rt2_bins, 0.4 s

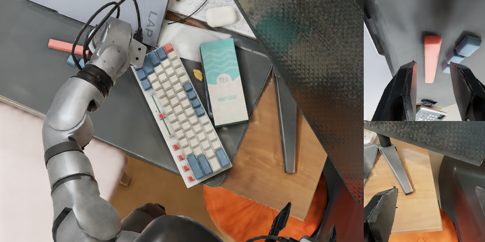R 234 -141 107, 95 15 -29, 15 -99 -2, 80. L 280 406 34, -7 45 -89, -92 -37 -11, 33. Camera 85 35 978, 18 13 -97, 58 -81 0

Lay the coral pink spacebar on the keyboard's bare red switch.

0 128 128 128 128 128 128 0 127 128 128 128 128 128 150
